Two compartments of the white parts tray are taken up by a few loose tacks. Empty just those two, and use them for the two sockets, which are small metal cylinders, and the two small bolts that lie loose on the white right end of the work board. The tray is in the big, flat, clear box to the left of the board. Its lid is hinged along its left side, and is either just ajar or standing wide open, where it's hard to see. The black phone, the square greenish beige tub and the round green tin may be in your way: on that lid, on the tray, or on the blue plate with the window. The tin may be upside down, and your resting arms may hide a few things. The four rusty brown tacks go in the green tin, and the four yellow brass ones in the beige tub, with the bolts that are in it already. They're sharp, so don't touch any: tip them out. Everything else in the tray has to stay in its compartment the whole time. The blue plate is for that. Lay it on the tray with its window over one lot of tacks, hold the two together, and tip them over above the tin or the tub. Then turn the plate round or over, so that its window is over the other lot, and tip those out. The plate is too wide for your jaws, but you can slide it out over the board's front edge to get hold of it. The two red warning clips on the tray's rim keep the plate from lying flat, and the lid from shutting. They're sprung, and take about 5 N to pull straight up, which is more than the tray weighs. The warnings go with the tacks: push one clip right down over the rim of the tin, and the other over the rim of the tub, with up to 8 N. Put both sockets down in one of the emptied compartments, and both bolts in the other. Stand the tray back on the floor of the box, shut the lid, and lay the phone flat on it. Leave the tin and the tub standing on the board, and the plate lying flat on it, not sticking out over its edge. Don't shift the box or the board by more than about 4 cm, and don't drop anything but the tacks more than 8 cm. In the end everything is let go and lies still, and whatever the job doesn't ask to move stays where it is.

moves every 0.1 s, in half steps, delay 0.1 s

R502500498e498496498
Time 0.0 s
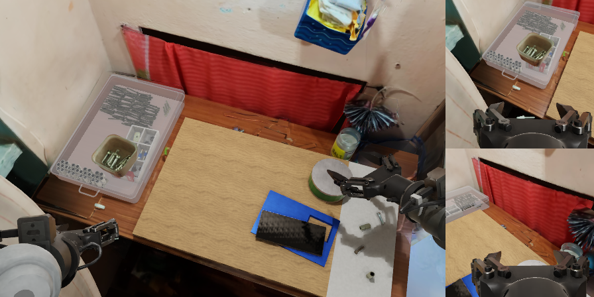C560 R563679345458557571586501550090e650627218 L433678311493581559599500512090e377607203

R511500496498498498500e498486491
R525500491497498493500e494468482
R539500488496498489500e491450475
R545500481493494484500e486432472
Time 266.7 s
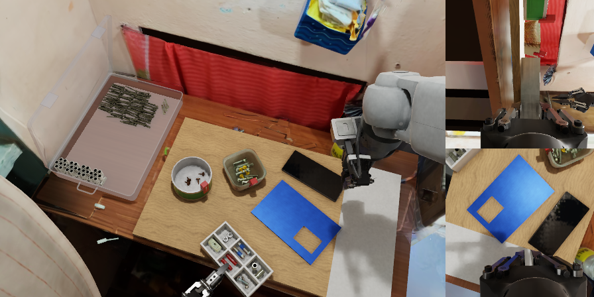C560 R566689335503600501499499600013e580550269 L501713298571500571500400500030e382665210

R513484507499522504500e495496495
R509490506500512502500e497498495
R507496504e498498498
hold
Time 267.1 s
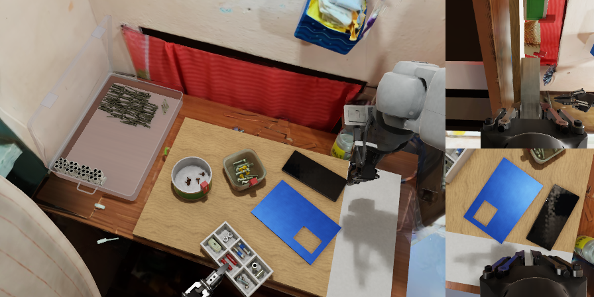C560 R568687336500600500512500599013e580550268 L501713298571500571500400500030e382665210

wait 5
L500500500500500500521
L500500500500500500521
L500500500500500500518
L500500500500500500505
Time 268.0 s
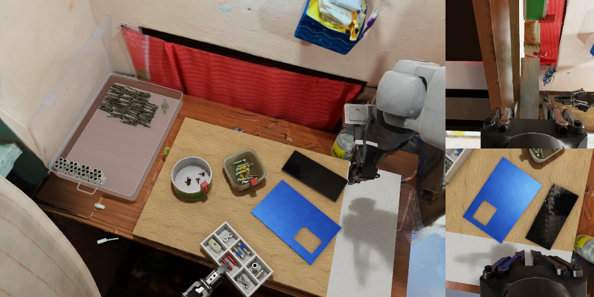C560 R568687336501600500512500599013e580550268 L501713298571500571500400500047e382665209

hold
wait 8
L482502482e493484484
L446502449e481456455
L440508437e481448447
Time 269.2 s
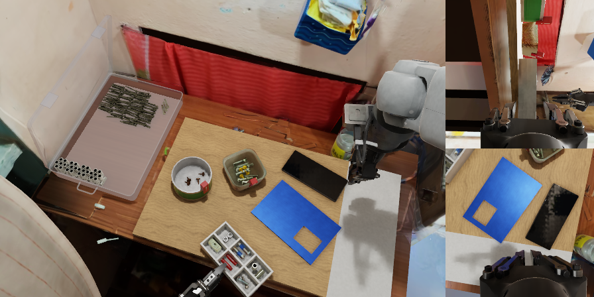C560 R569687336501600500512500599013e579550268 L498712295571498571499400499049e381663208

L469508464e492472472
L496502489
L503500497
hold
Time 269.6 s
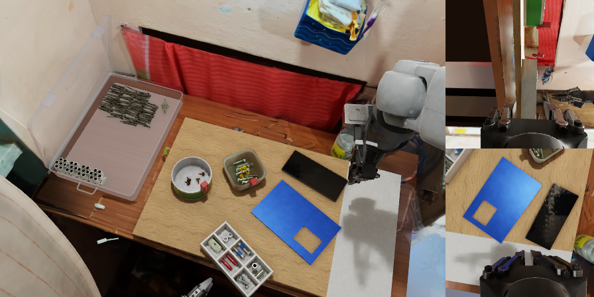C560 R569687336501600500512500599013e579550268 L492713289571499571500400500049e379657202

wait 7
L500466500500500500477
L500430500500500500477
L499442504502500498484
L501476504
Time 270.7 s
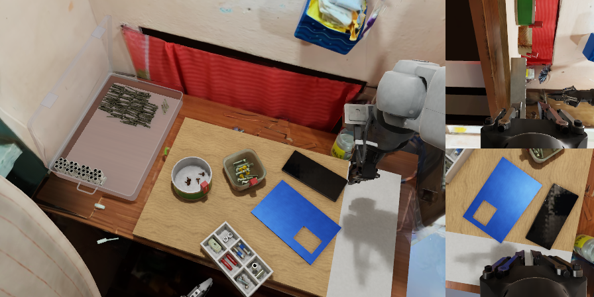C560 R569687336501600500512500599013e579550268 L492706289571500571500400500028e378653199

hold
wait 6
L503494503502502500500e499500504
L517482508512506503500e500508516
L534466512526514504500e502518535
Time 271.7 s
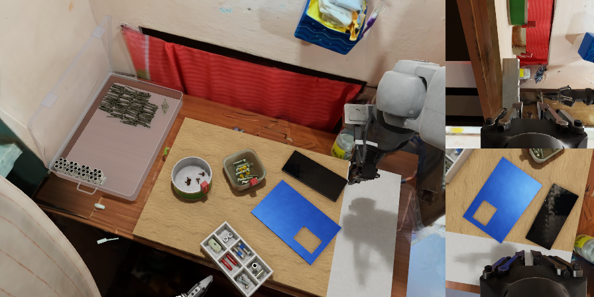C560 R569687336501600500512500599013e579550268 L493703290572498570500400498027e378653201

L552452516540522505500e506526557
L564444516550528507500e509526578
L576438509559534511500e512520595
L582438498568540515500e518508613
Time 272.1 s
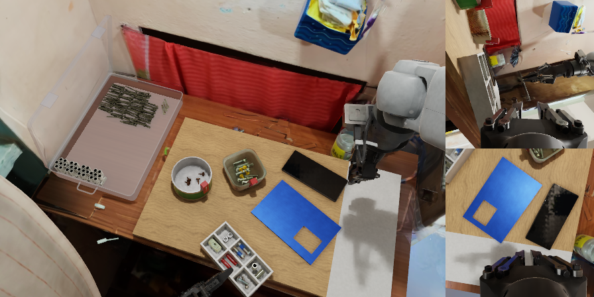C560 R569687336501600500512500599013e579550268 L505692292583482553500406467027e380657214

L585446484574546519500e523492628
L582466471577550521500e531472638
L571488465580556526500e540448642
L555514463580560534500e549424640
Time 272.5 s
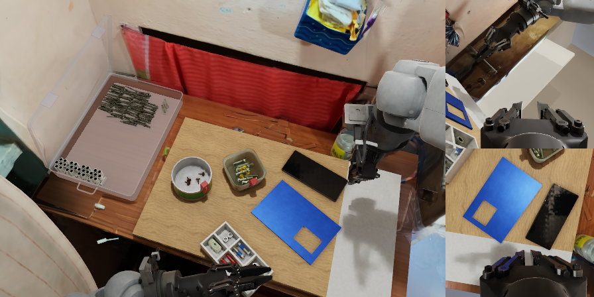C560 R569687336501600500512500599013e579550268 L523682286597477506490437423027e385654240

L530536474582560539500e555402629
L505556489578560544500e564386615
L479570512573556547500e571376596
L455568535569554550500e575370576
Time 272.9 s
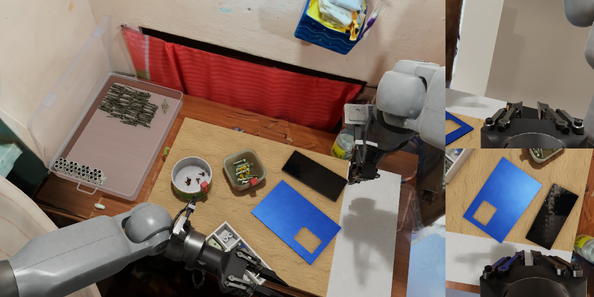C560 R569687336501600500512500599013e579550268 L529691279590516459462481410027e398635265

L436562555564548553500e578372556
L426546574557542550500e574382537
L423530577547536545500e569398524
L432518575538526539500e559416513
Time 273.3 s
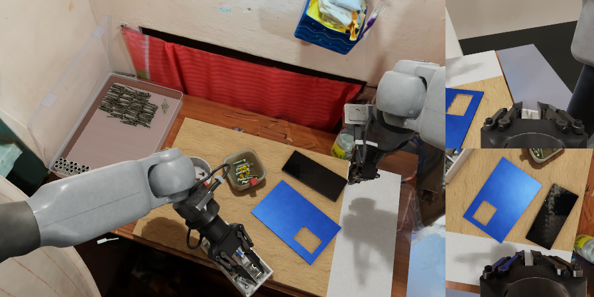C560 R569687336501600500512500599013e579550268 L516702290558564450435499424027e413611277

L445506562528518529500e542438503
L465502537517510516500e525464499
L484500515506504508500e508486500
L495502503
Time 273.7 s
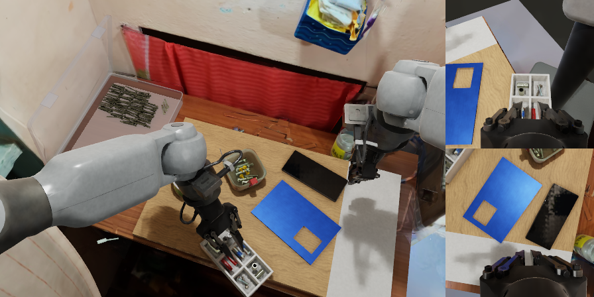C560 R569687336501600500512500599013e579550268 L507703300540581457427500432027e421599278

hold
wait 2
L500520500e501510504
L500550500e505526513
L501558496e507528514
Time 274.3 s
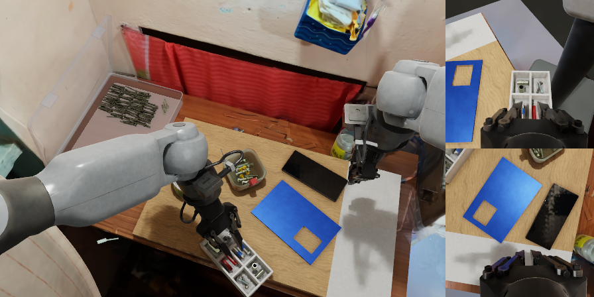C560 R569687336501600500512500599013e579550268 L506706301539582458426500433027e421600279

L497532495e503516507
L498508500
hold
hold
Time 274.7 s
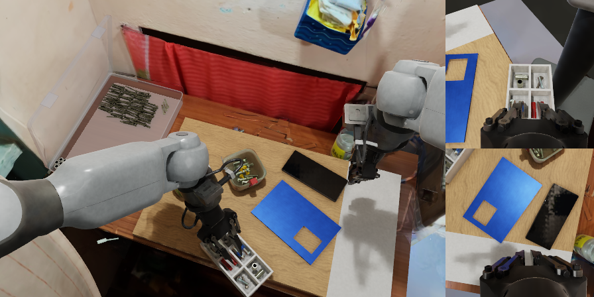C560 R569687336501600500512500599013e579550268 L506712300538582457426499433027e422603280

hold
L500500500500500498473
L500500500500500498473
L500500500500500500484
hold
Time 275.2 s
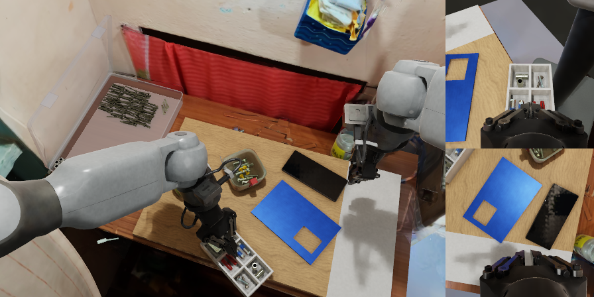C560 R569687336501600500512500599013e579550268 L506712301539582457426500432004e421603280

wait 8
L492478508500490500497
L482454518500482500497
L467452538500474498497
L461462545500466498497e449496464
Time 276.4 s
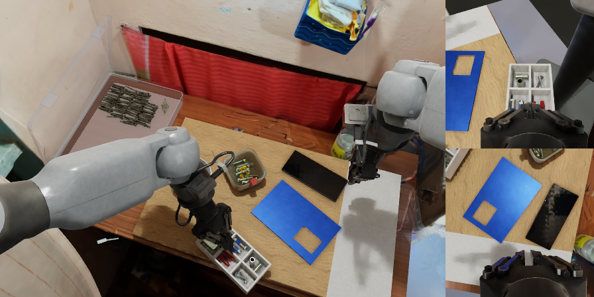C560 R569687336501600500512500599013e579550268 L504707303542582461433499426004e418601277

L455470547500462500497e447498462
L458468548500464498497
L460468549502464498497
L456472550500462500497
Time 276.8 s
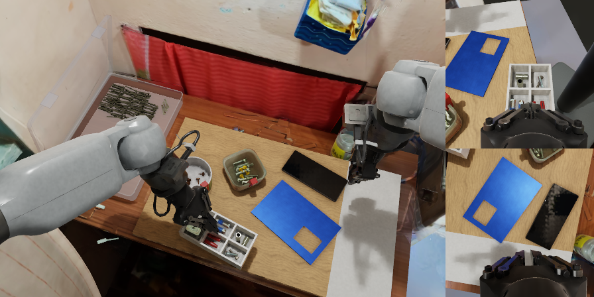C560 R569687336501600500512500599013e579550268 L495701313551581473454499411004e409599270

L457470548500462500497
L456470550502462500497
L454468549502462500497
L457470548500464498497
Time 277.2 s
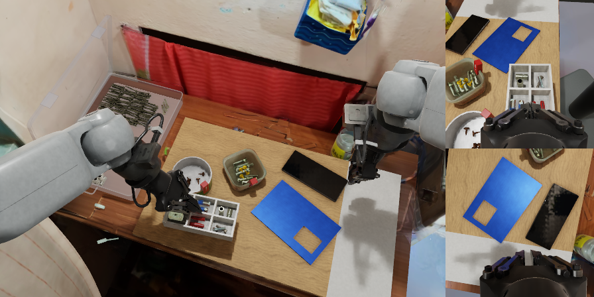C560 R569687336501600500512500599013e579550268 L486695323556582488481499402004e403597263

L455474547500464498497
L454478551502462500497
L454484551502462500497
L454490549502464498497
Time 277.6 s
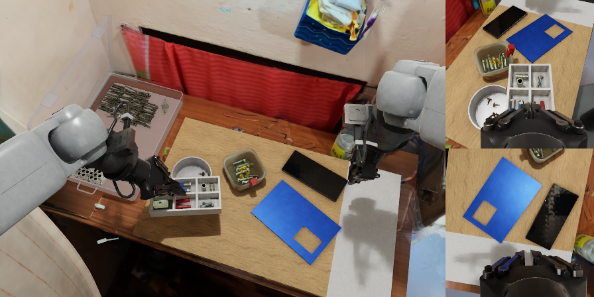C560 R569687336501600500512500599013e579550268 L477691332558582504508499400004e398596257

L452496549500462498497
L454496549500462500497
L454500549502464500497
L455504547502462500497
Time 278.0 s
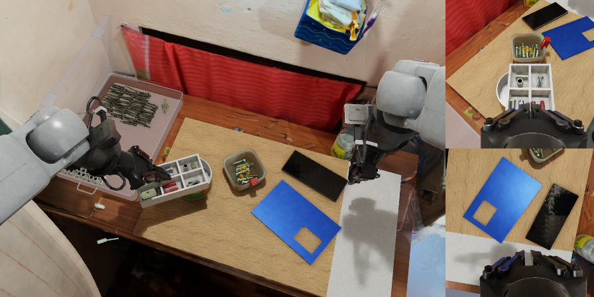C560 R569687336501600500512500599013e579550268 L468691342554582519535499406004e395598253

L453514547500462500497
L457520546500464498497
L457522548500464498497e503502505
L455524547500462498497e508494508
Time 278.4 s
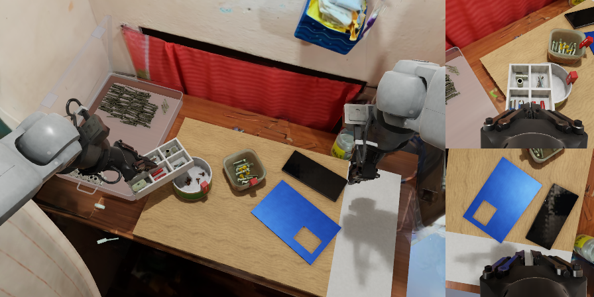C560 R569687336501600500512500599013e579550268 L459695352547582533559498419004e393600252

L450524548502462502497
L450522548500464502497
L457524548500464500497
L458522548502464498497e516498520
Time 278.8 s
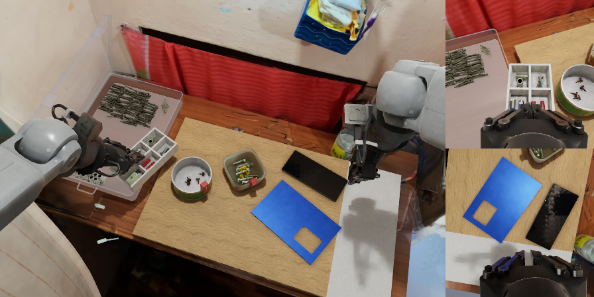C560 R569687336501600500512500599013e579550268 L449700362536582544579499439004e394601255

L475512527502480498497e521482517
L472510524502484502497
L468506532502478500497
L473510529500480500497
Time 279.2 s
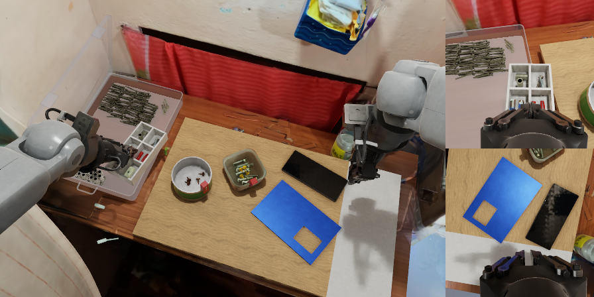C560 R569687336501600500512500599013e579550268 L443704368528582550589498454004e397600258

L483508521500486500497e519488517
L485502519502488500497e523480515
L480500516502488502496
L482500516502490500497
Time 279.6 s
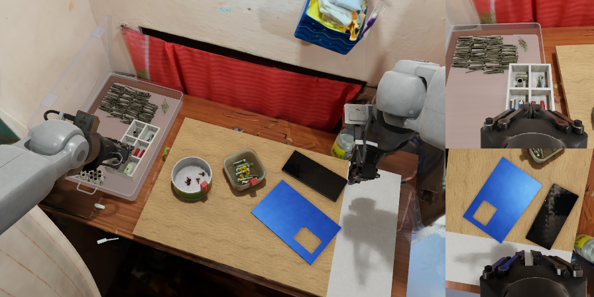C560 R569687336501600500512500599013e579550268 L440706371522582553593498463004e400599261

L489500514502492500497
L491502512500494500497e516488510
L493498513502494498496e518484512
L487496513502494500497
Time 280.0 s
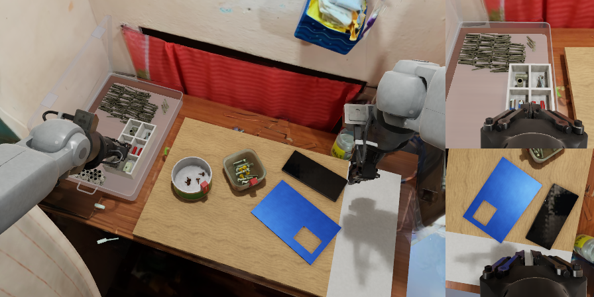C560 R569687336501600500512500599013e579550268 L438708373520582554595498468004e401599262

L485498511502494502496
L492498508
L497498505
L499496504e507492504
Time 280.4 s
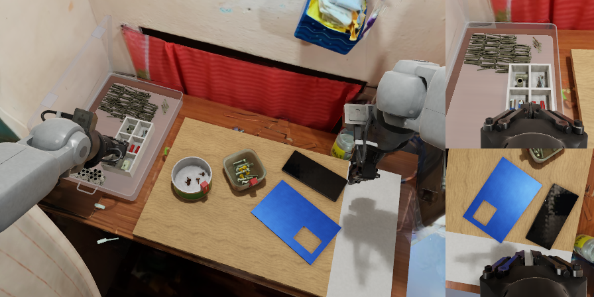C560 R569687336501600500512500599013e579550268 L437708374518582554596499471004e403598263

L499496504e506492501
L497494503
L497494503
L497494503
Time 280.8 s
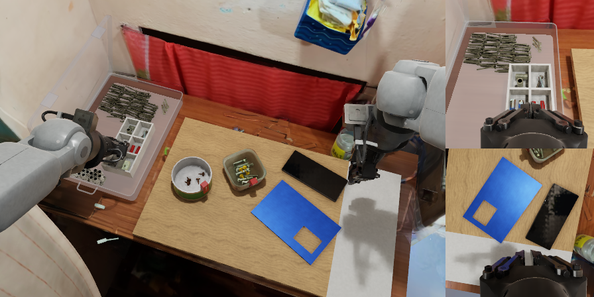C560 R569687336501600500512500599013e579550268 L437708375517582554596499471004e404597264

L497494503
L499494504
L500496502
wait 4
L501522504e502514509
L505566507e506538526
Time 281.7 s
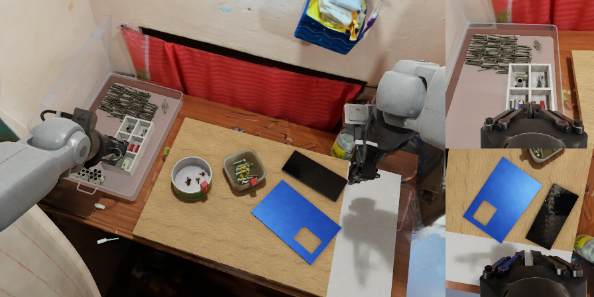C560 R569687336501600500512500599013e579550268 L436708375517582555596499471004e404598264

L505582503e509546531
L503552497e506526518
L498512502
hold
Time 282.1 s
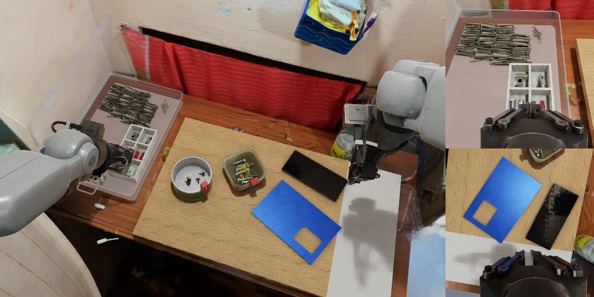C560 R569687336501600500512500599013e579550268 L437718376518582555596498471004e405603268

hold
hold
L500500502500500502540
L500498502500500502540
L498460500500500500540
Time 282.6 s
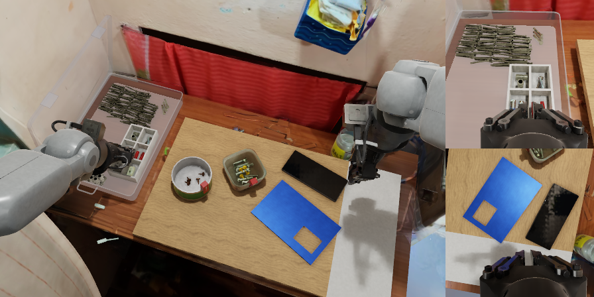C560 R569687336501600500512500599013e579550268 L437718376517582555596499471021e405602268

L498424498500500500523
L502442500500500500510
L506484499
L504510491
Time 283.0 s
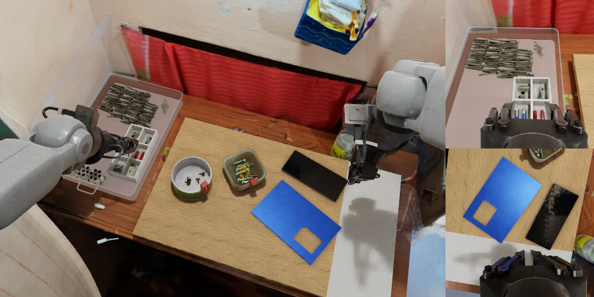C560 R569687336501600500512500599013e579550268 L437707377517581556596500471053e405597265

L504508493
L501508494
L501508494
L501508494
L501508494
L501508494
L501506494
L503504497
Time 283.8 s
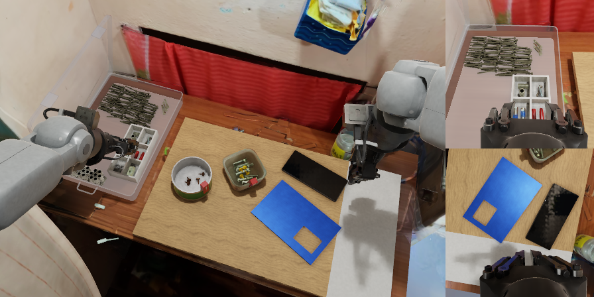C560 R569687336501600500512500599013e579550268 L437708376517582555596500471053e405597265

hold
hold
L500484502502498498500e497492493
L499438506509496498500e497466477
L494376509517494498500e497432450
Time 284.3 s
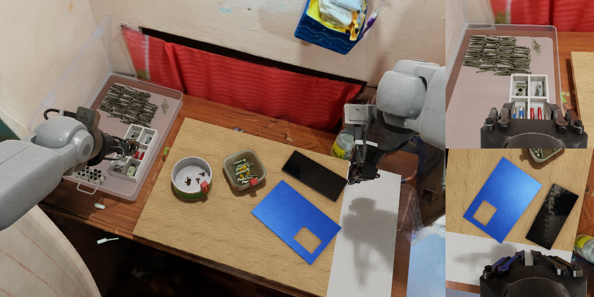C560 R569687336501600500512500599013e579550268 L437706376517581556596499472053e405595263

L494326507524492495500e498408426
L497304495528492494500e501400406
L499302479528492494500e503404394
L504314464526490492500e506416389
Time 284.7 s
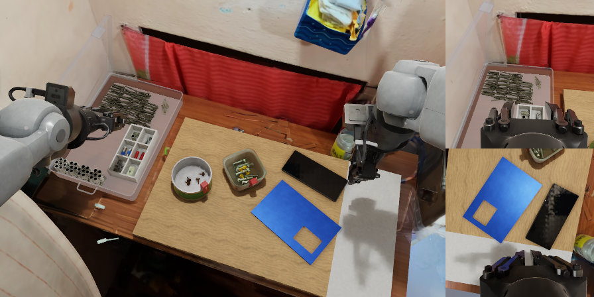C560 R569687336501600500512500599013e579550268 L437671376517570569597499478053e404579249

L505340458524492493500e507434395
L507380461518494494500e505454413
L504428472511496496500e504474446
L501472488e501490478
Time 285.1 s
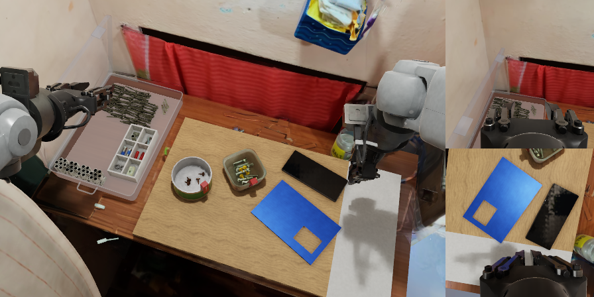C560 R569687336501600500513500599013e579550268 L438642370516558580598497483053e406567231

L499496496
hold
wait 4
L453504483498488498500e495498478
L360524438494464492500e480498432
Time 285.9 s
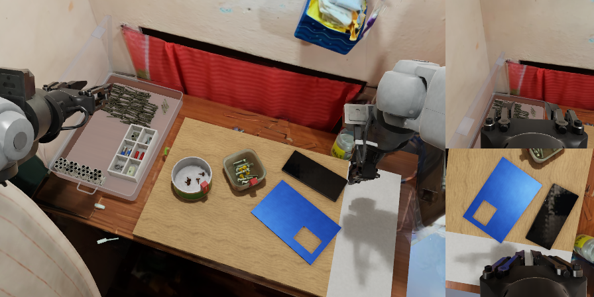C560 R569687336501600500513500599013e579550268 L436640368515557581599496485053e405566226

L302546396490446488500e472504397
L346548402490456488500e478508415
L440526450495482495500e490504461
L490504490
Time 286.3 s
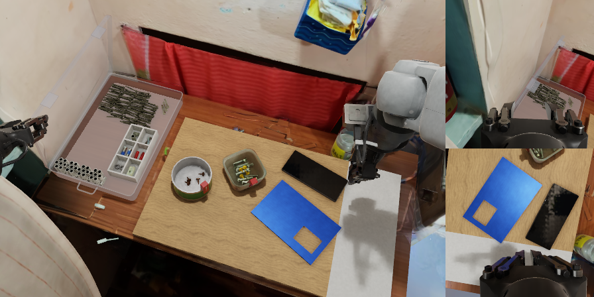C560 R569687336501600500513500599013e579550268 L406648352496561579598489514053e401566213

hold
hold
hold
L502498500500500500536
L502498500500500500536
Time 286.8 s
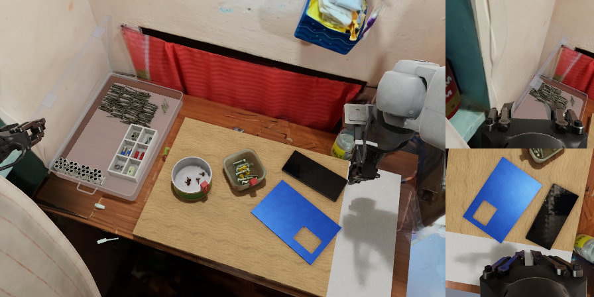C560 R569687336501600500513500599013e579550268 L406648351495561579598489515058e401566212

L500498500500500500525
L500500500500500500507
L502500500
L502498500
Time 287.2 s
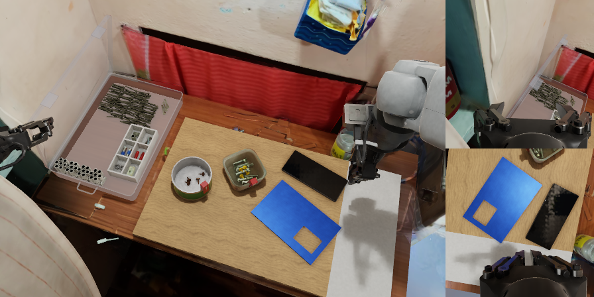C560 R569687336501600500513500599013e579550268 L406648351495561579598489515089e401566212

L500500500
L500514518
L500528537
L498536545
L499530543
L498524536
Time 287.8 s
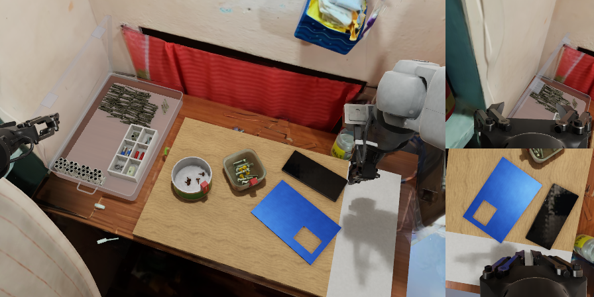C560 R569687336501600500513500599013e579550268 L405653358495561579598489515089e401568220

L500520529
L500512516e491514514
L501510515e489514512
L498510516
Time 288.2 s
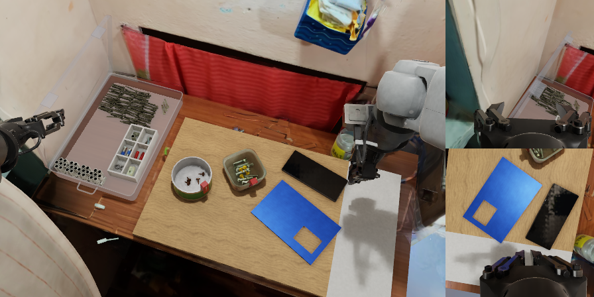C560 R569687336501600500513500599013e579550268 L405657363495561579598489515089e400570226

L499510514
L499508512
L500506510
L500506510
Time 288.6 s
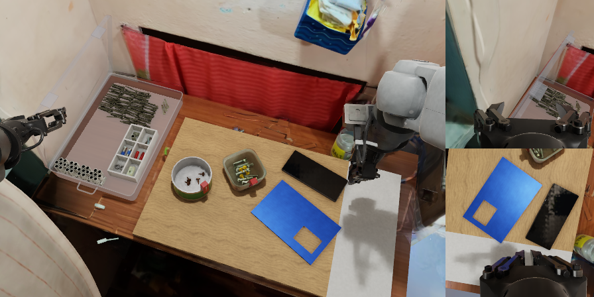C560 R569687336501600500513500599013e579550268 L405659365495561579598489515089e400571228

L502506511
L502506511
L502506509
L501502504
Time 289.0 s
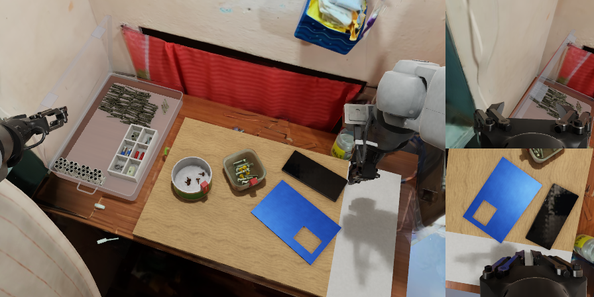C560 R569687336501600500513500599013e579550268 L405660367495561579598489515089e400572230

hold
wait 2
L520510500e501502506
L563538494502502500500e506502520
L614576474e513502536
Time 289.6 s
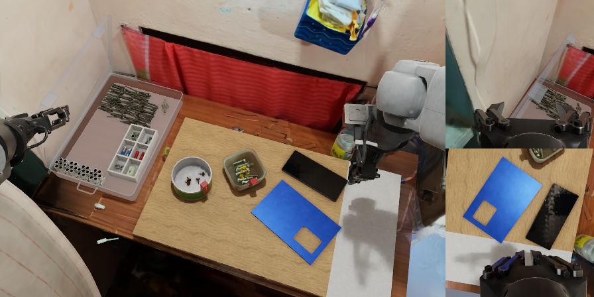C560 R569687336501600500513500599013e579550268 L407661367494560580598489515089e401572232

L640598451e517504545
L630594439495502497500e515506542
L588566448495502497500e510504529
L541532472e506502512
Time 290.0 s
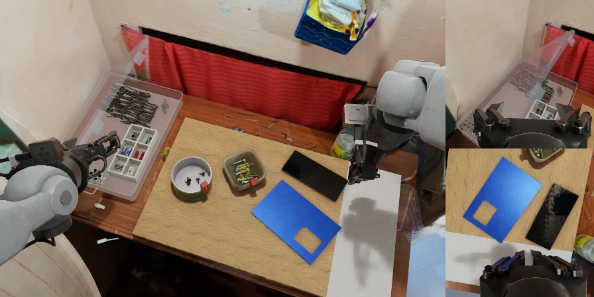C560 R569687336501600500513500599013e579550268 L430676360495560580598489515089e403572239

L510508492
hold
L502502498
hold
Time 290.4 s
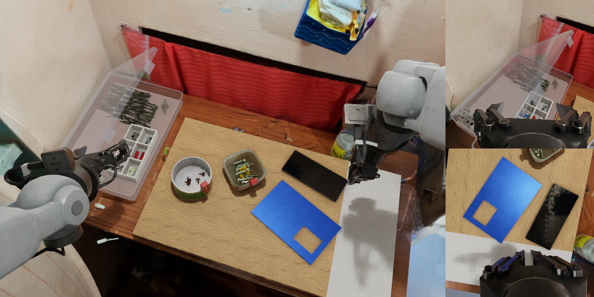C560 R569687336501600500513500599013e579550268 L433678358496561579598488514089e404573241

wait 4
L504522499e504506517
L518572500500498502500e510526556
L537630492e515556596
L557660476e520578611
L561648466e521582599
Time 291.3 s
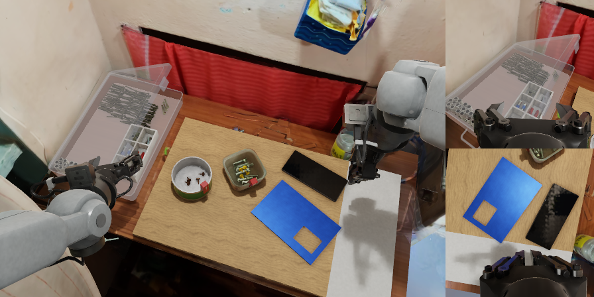C560 R569687336501600500513500599013e579550268 L438695358494560580598489516089e406579252

L548602470e516560565
L524544485e506526526
L504506499
hold
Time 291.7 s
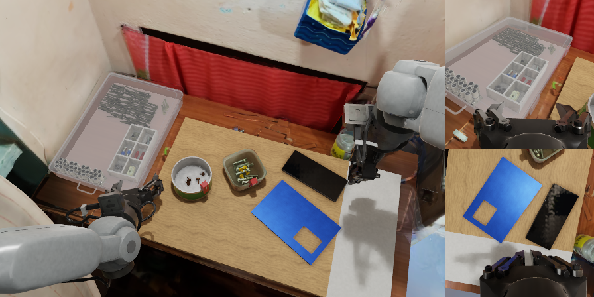C560 R569687336501600500513500599013e579550268 L445712353494561579598489516089e409590265

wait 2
L500500502
L498502502
hold
L498504502e487512495
L498504502e483514494
L498506500
